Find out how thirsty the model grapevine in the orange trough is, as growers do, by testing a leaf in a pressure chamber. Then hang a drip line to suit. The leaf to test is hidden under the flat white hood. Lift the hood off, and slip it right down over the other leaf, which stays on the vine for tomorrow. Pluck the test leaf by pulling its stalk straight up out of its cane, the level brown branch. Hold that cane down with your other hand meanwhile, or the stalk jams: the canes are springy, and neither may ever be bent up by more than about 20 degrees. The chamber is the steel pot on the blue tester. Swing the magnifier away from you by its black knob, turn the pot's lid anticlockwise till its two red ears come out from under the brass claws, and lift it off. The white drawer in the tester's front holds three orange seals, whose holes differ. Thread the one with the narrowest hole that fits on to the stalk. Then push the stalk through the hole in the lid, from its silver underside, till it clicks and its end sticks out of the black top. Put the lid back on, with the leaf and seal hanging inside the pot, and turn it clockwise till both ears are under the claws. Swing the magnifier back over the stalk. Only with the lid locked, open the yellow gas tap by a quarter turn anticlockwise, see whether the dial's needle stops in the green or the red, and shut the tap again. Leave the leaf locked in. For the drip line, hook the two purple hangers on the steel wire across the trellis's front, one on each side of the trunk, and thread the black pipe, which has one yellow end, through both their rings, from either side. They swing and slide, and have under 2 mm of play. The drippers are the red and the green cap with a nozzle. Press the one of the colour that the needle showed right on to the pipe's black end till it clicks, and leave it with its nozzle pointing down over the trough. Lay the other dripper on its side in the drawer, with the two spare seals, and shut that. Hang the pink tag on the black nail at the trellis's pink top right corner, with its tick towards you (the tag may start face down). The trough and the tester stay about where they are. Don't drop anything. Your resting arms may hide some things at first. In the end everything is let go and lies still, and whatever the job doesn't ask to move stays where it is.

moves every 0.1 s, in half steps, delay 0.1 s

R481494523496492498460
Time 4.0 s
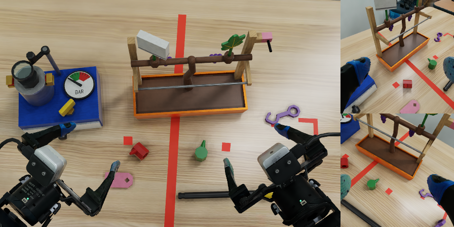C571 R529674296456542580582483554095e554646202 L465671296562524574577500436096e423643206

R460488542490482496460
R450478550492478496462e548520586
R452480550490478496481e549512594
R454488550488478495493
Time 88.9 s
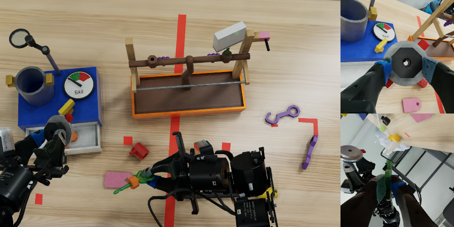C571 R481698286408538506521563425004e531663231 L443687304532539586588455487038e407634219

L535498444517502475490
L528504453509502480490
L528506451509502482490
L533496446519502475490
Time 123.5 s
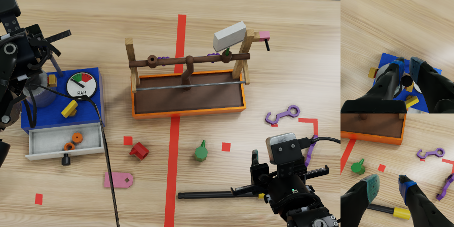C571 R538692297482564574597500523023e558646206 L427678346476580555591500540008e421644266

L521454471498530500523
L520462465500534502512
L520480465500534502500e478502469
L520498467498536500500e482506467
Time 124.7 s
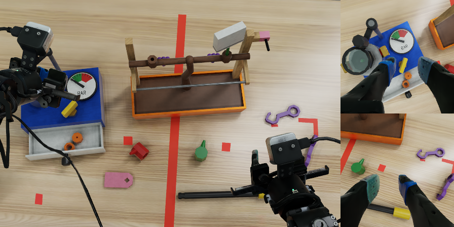C571 R538692297482564574597500523023e558646206 L442682328523584549594494466030e413644252

L489562483496526502500
L489552489498520502500
L490530494498510502500
L490524496500506502500
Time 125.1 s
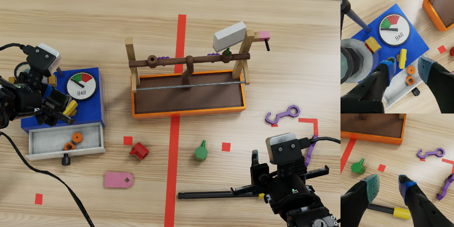C571 R538692297482564574597500523023e558646206 L442693323532585541586493450030e412644250

L492524500502510500500
L492528496500510502500
L490522498500506502500
L492514502502506500500
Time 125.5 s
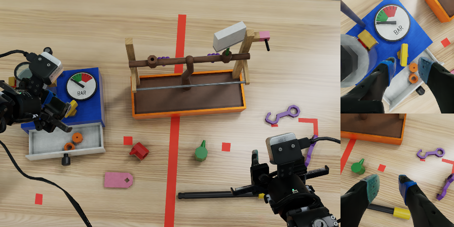C571 R538692297482564574597500523023e558646206 L441698322535586538582492444030e412644250

L492512504502506502500
L492512504502504502500
L494510504502504502500
L492508506502504502500
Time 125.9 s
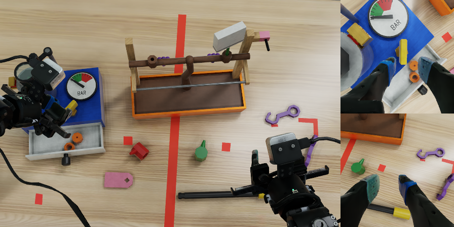C571 R538692297482564574597500523023e558646206 L441702320537586535580491440030e413645251

L494502508
L494498508e494492506
L494494510e494490506
L492494510
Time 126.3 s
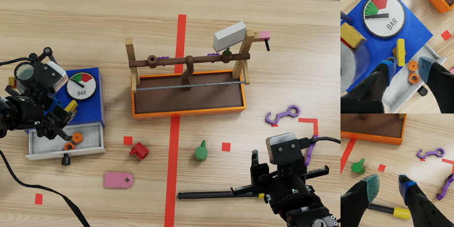C571 R538692297482564574597500523023e558646206 L442704320538586534578490438030e413645251

L489492513
L490494510
L494494506
L496496504
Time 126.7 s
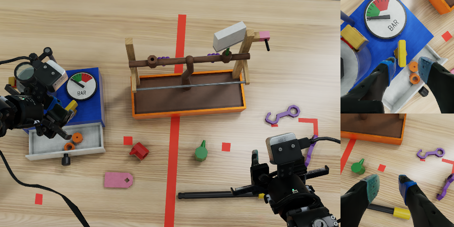C571 R538692297482564574597500523023e558646206 L441704321538586535578491438030e413644252

L498498502
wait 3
L504510506
L508518510
L508518506
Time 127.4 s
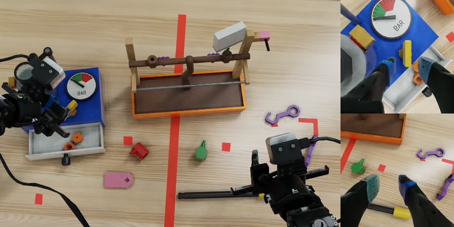C571 R538692297482564574597500523023e558646206 L440704322536586536579492439030e413644252

L512516503
L506516504
L508516504
L506514502
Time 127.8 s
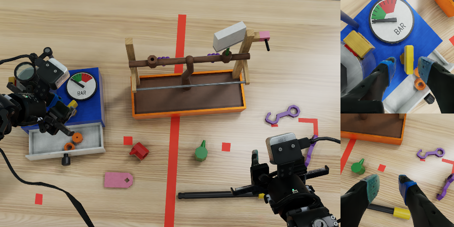C571 R538692297482564574597500523023e558646206 L441707323536586536579492439030e415646254

L504508502500502500470e498494510
L504504500500502500470e496492506
L502502498498500500485
L500502498498500500490
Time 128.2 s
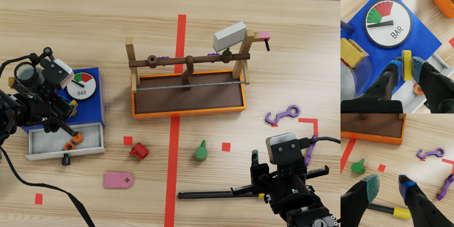C571 R538692297482564574597500523023e558646206 L443708324537585536578492438011e416646255

L500502498500500500490
L500502498498500500490
L500504496498484500490
L500504498498468500490
L500502498500462500490
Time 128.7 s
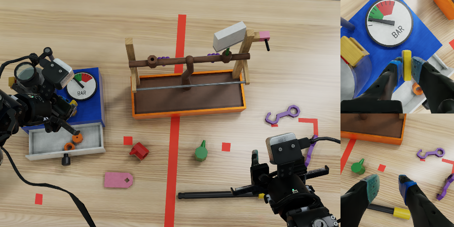C571 R538692297482564574597500523023e558646206 L443708324534586538582492444011e416646254

L500500498500462500490
L498502498500464500490
L498502498500464500490
L498502498500462500490
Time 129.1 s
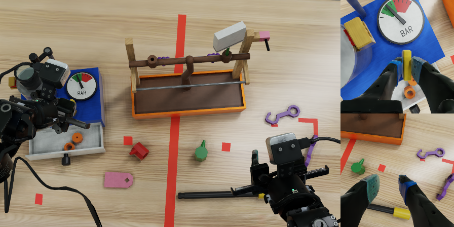C571 R538692297482564574597500523023e558646206 L443708324523586546594492468011e417648251

L500502496500462500490
L500500496500464500490
L498502496500464500490
L500502496500464498490
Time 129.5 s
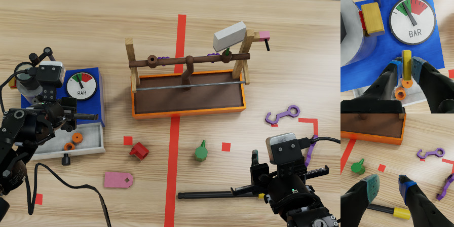C571 R538692297482564574597500523023e558646206 L442708324510586550600492495011e419651249

L498502496500462500490
L498502496500462500490
L498502496500462500490
L496504494498462500490e544526492
